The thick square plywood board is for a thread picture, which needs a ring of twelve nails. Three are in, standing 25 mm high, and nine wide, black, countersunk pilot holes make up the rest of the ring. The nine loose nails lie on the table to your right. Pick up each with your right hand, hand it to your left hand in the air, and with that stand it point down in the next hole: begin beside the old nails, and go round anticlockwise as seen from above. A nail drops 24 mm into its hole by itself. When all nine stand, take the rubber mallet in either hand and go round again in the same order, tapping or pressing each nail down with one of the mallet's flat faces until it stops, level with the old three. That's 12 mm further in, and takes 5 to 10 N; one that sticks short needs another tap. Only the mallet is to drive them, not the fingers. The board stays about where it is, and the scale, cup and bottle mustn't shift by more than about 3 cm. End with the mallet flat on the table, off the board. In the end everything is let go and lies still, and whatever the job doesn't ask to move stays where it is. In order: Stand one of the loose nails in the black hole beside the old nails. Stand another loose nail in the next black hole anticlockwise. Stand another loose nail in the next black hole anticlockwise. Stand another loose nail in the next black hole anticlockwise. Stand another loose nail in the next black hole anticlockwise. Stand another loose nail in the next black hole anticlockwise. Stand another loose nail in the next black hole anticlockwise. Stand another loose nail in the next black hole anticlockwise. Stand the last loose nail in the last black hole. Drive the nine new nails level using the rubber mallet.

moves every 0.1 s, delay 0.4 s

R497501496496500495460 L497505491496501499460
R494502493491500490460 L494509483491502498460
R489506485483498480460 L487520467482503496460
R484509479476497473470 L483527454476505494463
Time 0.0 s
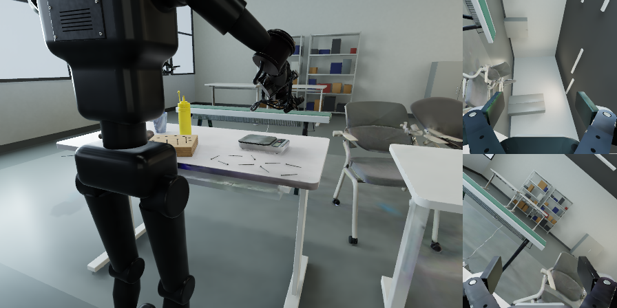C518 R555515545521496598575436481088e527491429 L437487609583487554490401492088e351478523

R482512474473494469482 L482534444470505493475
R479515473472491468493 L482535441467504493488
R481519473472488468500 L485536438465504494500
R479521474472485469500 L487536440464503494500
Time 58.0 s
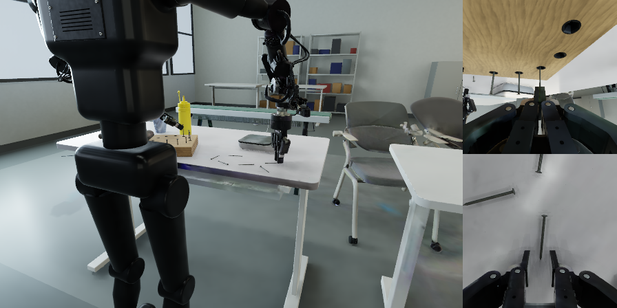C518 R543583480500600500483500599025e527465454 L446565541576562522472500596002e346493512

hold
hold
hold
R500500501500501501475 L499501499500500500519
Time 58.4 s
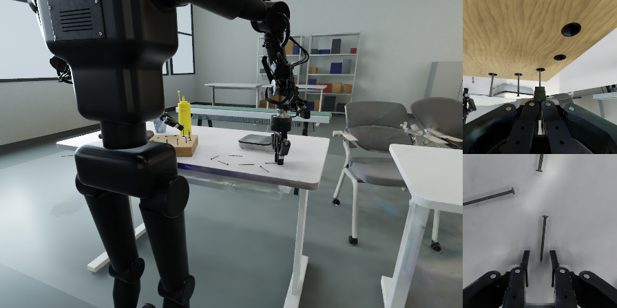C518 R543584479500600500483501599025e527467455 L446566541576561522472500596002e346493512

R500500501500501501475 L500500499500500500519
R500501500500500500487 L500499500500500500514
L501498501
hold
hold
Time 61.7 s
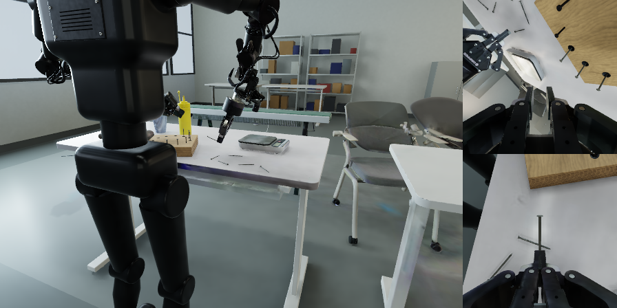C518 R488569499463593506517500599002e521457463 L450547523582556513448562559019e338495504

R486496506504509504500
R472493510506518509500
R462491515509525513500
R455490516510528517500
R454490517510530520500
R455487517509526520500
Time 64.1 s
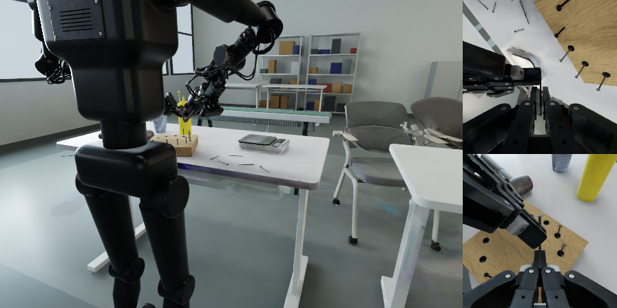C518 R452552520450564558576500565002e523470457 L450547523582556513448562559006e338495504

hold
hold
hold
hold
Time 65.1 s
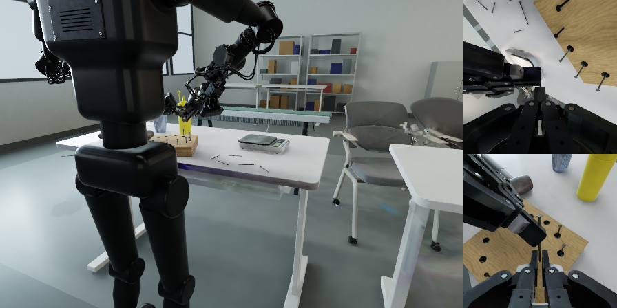C518 R452552520450564558576500565015e523470457 L450547523581557513448561559002e338495504

hold
R503498496 L500500500501501500499
R506495493 L499500501
R522494482497501498500 L494501509507504503499
R535494472494502496500 L488501518513507506499
R547499465490503494500 L482502529519510510499
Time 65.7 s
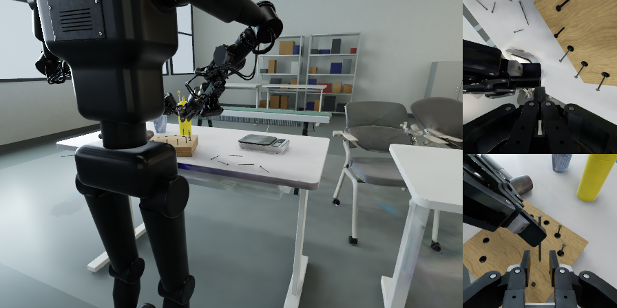C518 R452552520450564558576500565025e523470457 L450547523581557513448561559002e338495504

R553503461488503493500 L477504535523513513499
R557507460488504493500 L477509536525515513499
R557509460488505493500 L478514534524516514499
R557511459488504492500 L483523525520513513499
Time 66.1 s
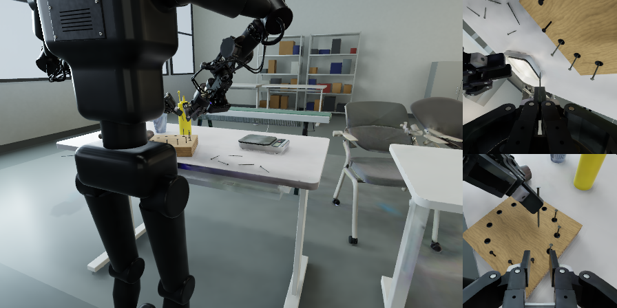C518 R461549511453569555577502564025e530463451 L447547527579559514450550571002e337492507

R555511460488504492500e510486466 L488527520516511510499
R555513460488505492500e507490469 L494529508509507505499
R556515459488506492500 L498526504504503502499
R556519458487505491500 L500520499
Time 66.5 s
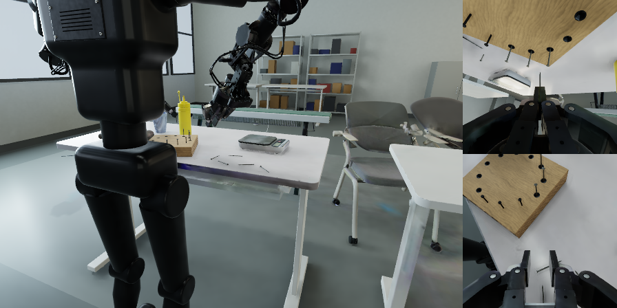C518 R483552494463582543580505559025e536453438 L439552540571568519462514591002e338485512

R555519460487505491500 L501513499
R553523461485506489500 L501506499
R552527462483507487500 L500503498
R538530469485506488500
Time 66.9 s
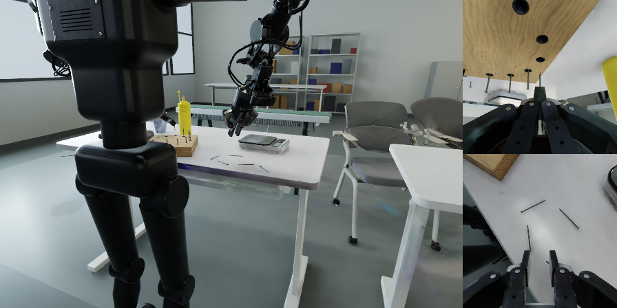C518 R504558478475592529584506554025e539449428 L437562544567570522469500595002e341487514

R528531476487505490500
R513524485492503494500
R505516493496501497500
R500508497
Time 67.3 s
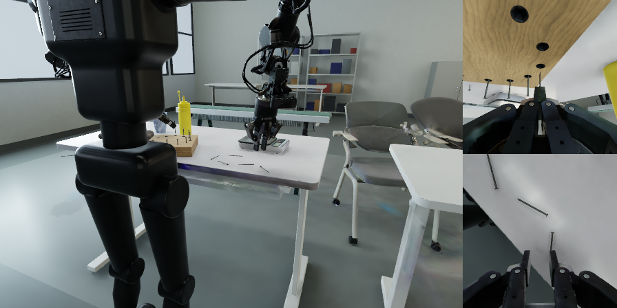C518 R525568463492599510589502545025e539450428 L437564544567571522469500595002e342488513

R500503499
hold
hold
hold
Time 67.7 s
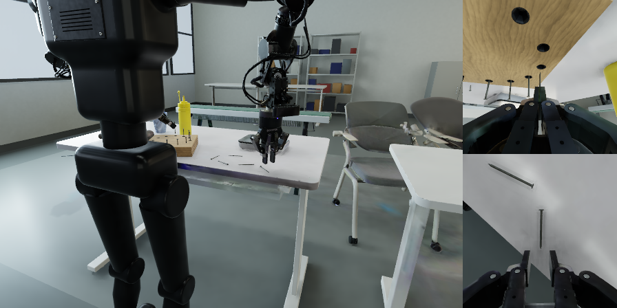C518 R531576458500600501591500542025e538455433 L437565544567571522469500595002e342488513

hold
hold
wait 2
R500503500 L500501500
R500506500 L500502500
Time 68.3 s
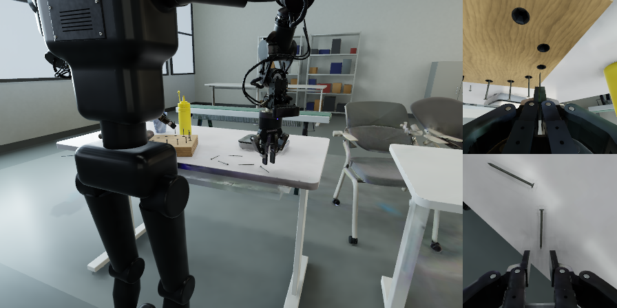C518 R531576458500600500591500542025e538456433 L437565544567571522469500595002e342488513

R500505500
R500505500 L500502500
R500507501 L500503500
R499505501 L500503500
R499505501 L500502500
R500506501 L500502500
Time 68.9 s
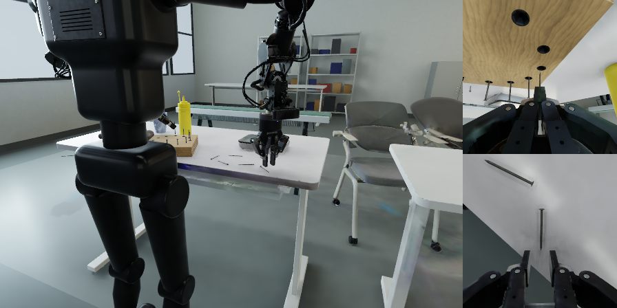C518 R531578457500600500591500541025e538457434 L437565544567571522469500595002e342488513

R499505500 L500502500
R499505500 L500503500
R500507501e497504507 L500503500
R500505501e498502507 L500502500
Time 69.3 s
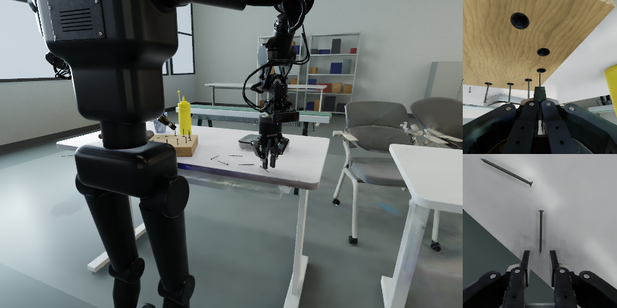C518 R531580458500600500591500541025e537459435 L437566544567571522469500595002e342489513

R500504500 L500502500
R501504501 L500503500
R500504500 L500502500
R500503500
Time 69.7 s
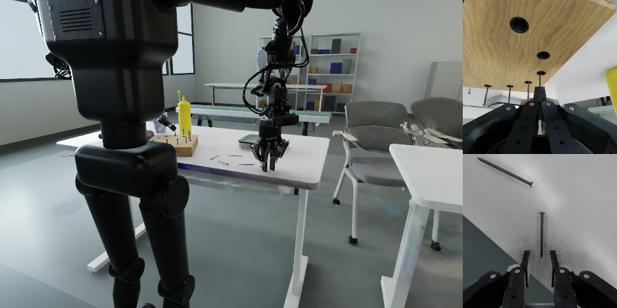C518 R531583458500600500591500541025e537460436 L437567544567571522469500595002e343489513

hold
hold
hold
hold
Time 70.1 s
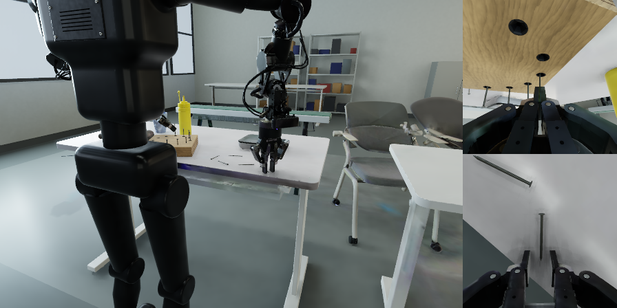C518 R531584458500600500591500541025e536462437 L437568544567571522469500595002e343490513

R500501500500500501475 L500501499500500500519
R500501500500500501475 L500500499500500500519
R500500500 L500500500500500500514
R500500500500500500514 L500500500
R500500500500500500514
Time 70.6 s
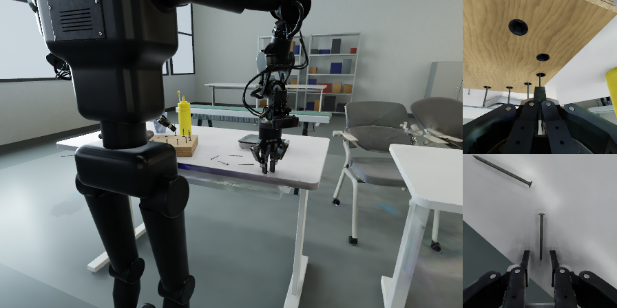C518 R531584458500600500591500541025e536462438 L437568544567571522469500595002e343490513

R500500500500500500510
hold
hold
hold
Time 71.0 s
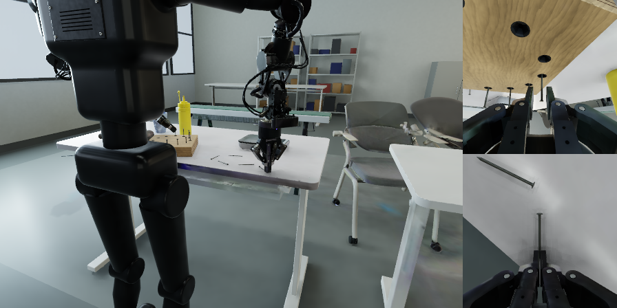C518 R530584458499600499591501541008e536461437 L437568544567571522470500595019e343490513

R500500500500500500487
R500501500500500500487
R500501500500500500495
hold
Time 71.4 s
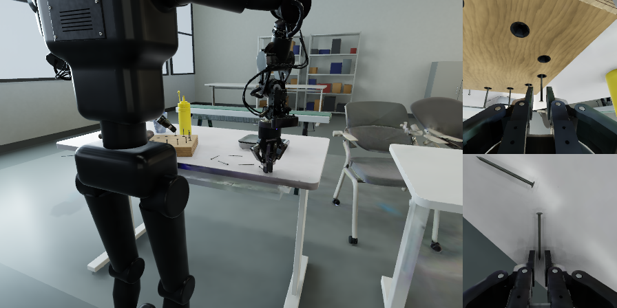C518 R530584457499600499591501541013e536461437 L437568544567571522469500595019e343490513

L500497499
L501493499
R499496501 L502482494497498499500
R498490501500499501500 L505470489494495497500
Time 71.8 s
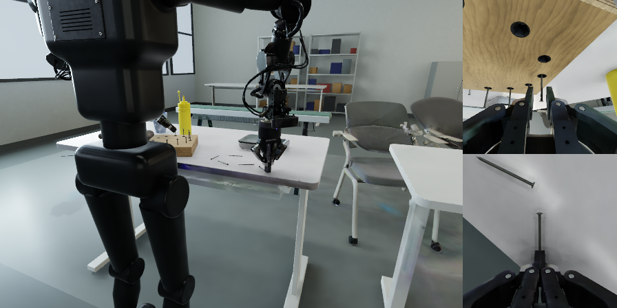C518 R530584458499600499591501541001e536461438 L437568544567571522469500595019e343490513

R491476509503494504500 L510464479488491492500
R485466516506490507500 L512464473483488490500
R472465530510486511500 L514471469479486489500
R463468538512482513500 L517476469478485488500
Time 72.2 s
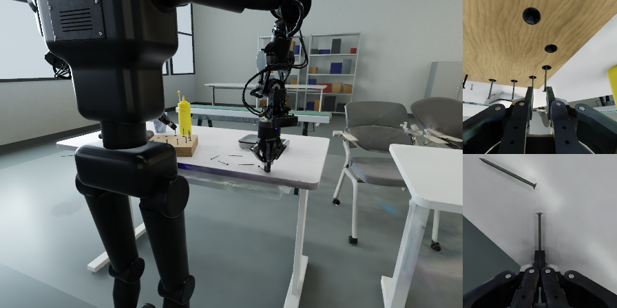C518 R530583458499600499591501542001e536460437 L438563542568570521467503594019e341489512

R456477544512482513500 L518487472478486488500
R454484547513484512500 L518493477478488488500
R451493547513484510500 L512499486483491492500
R451499546513485509500 L508503494489494495500
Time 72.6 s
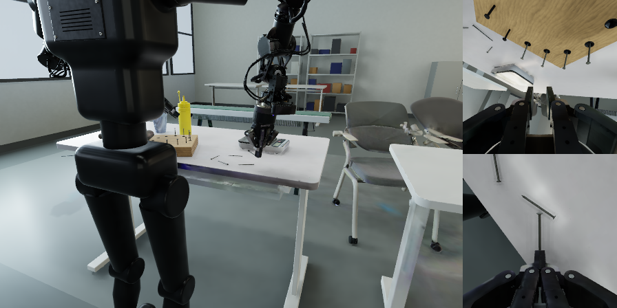C518 R522573464488599506584507554001e538453435 L443550533574565518455528585019e337489509

R452506543512486509500 L504503499495497497500
R455510540512487508500
R466510528509491506500e489526514
R477508518506494504500e492521507
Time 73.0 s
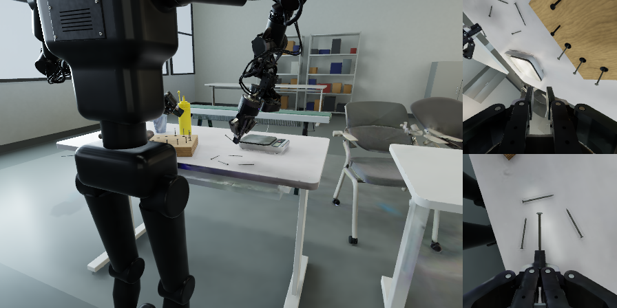C518 R501565485466592520564507576000e535454442 L450546524581558513448558562019e338495504

R490505507502497502500
R496502502
hold
hold
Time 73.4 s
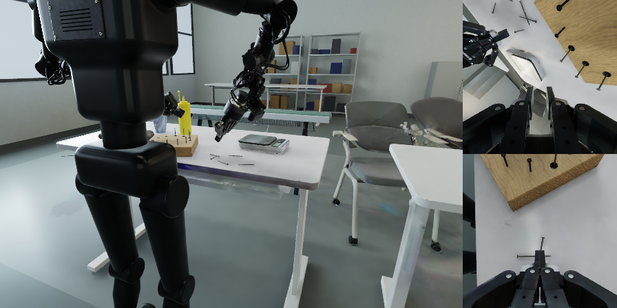C518 R485568499453584527551500586000e530463450 L450547523581557513448561560019e338496503

hold
R502503499498502496526
R504505498495503492526
R505507495490504485520
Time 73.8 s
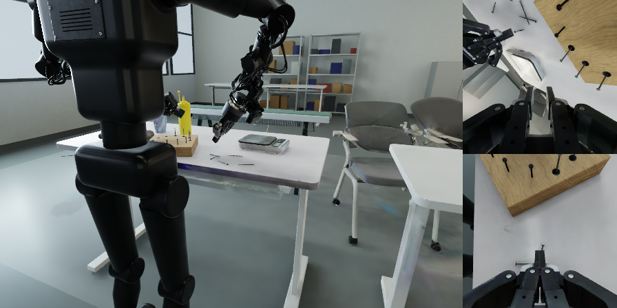C518 R483569501452583527549500587000e529465451 L450547523582556513448561560019e338496503

R508510493486505478500
R506510493485504477500
R506510494485505477500
R504507497489504483500
R500504500493501489500
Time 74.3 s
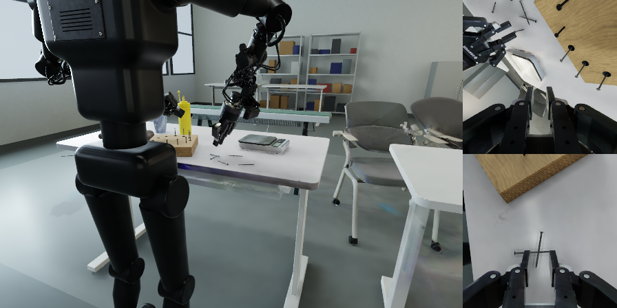C518 R486572499469593520555501583026e527463455 L450547523582556513448561560019e338496503

R502502501497501494500e483496514
Re490494509
R503499502
hold
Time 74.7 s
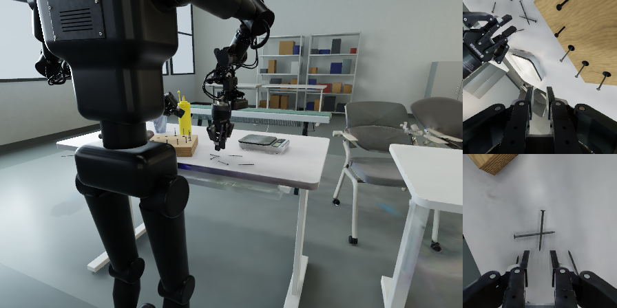C518 R489576496496600502561501579026e517464465 L450547523582556513448561560019e338496503

hold
hold
hold
R501503500
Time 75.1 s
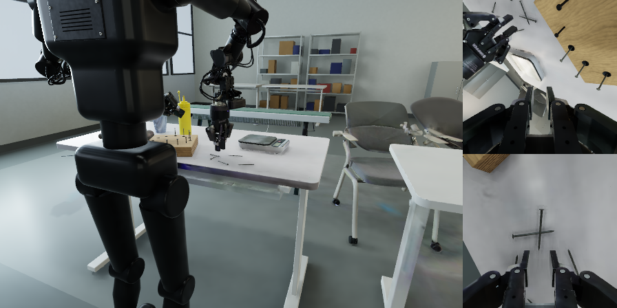C518 R489576496500600500562500579026e514463468 L450547523582556513448561560019e338496503

R500506500
R500507500
R500507499e489497508
R500508499e487496509
R501505503
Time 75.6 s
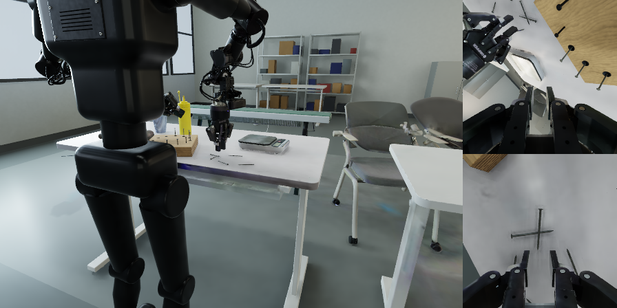C518 R489577496500600500562500579026e513463469 L450547523582556513448561560019e338496503

R500506502
R500507500
R500507499
R500505499e492501504
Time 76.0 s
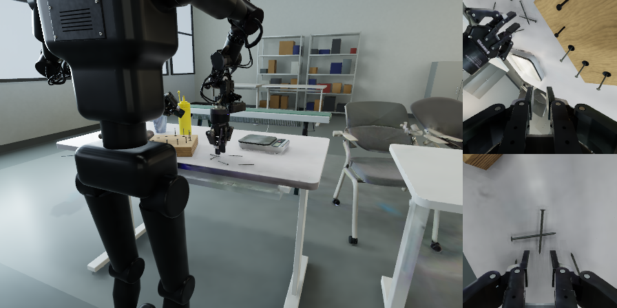C518 R489580496500600500562500579026e510463470 L450547523582556513448561560019e338496503

R499505499e492500505
R500503502
R500502502
R500503500
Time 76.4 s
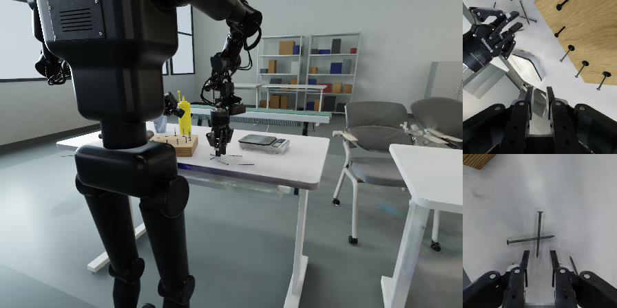C518 R489582496500600500562500579026e509465471 L450547523582556513448561560019e338496503

R500503499
R500503500
R500503500
R500503499
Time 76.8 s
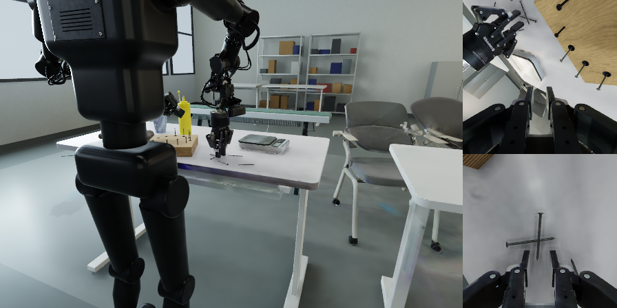C518 R489583496500600500562500579026e507465472 L450547523582556513448561560019e338496503

R500503499
R500503500
R499503500
R500500500
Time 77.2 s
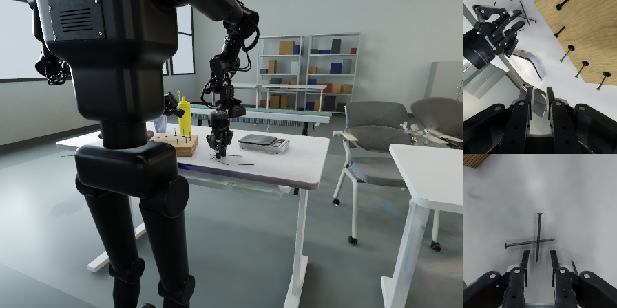C518 R489584496500600500562500579026e507466472 L450547523582556513448561560019e338496503

hold
R500499500
hold
hold
